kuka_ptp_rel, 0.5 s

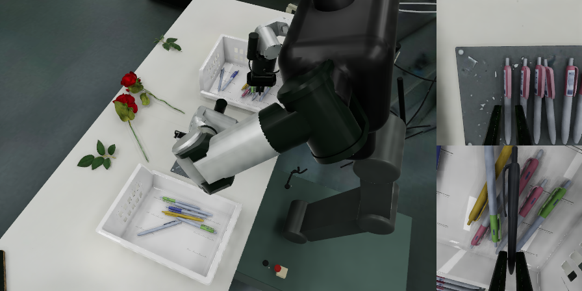R joints -7 -50 24 -109 -36 73 16, 192 -298 56, 0 0 -100, -95 -32 0, 10. L joints -64 33 -86 -86 35 61 4, 294 78 33, 21 0 -98, -3 -100 0, 15. Camera 38 609 1007, 19 -52 -84, -94 -35 0

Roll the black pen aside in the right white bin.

R: PTP_REL {A1 0.05, A2 0.11, A3 0.09, A4 0.08, A5 0.19, A6 -0.10, A7 0.00}
R: GRIP(0.0)
L: PTP_REL {A1 -0.42, A2 0.56, A3 0.16, A4 -1.09, A5 0.77, A6 0.56, A7 0.23}
L: GRIP(45.9)
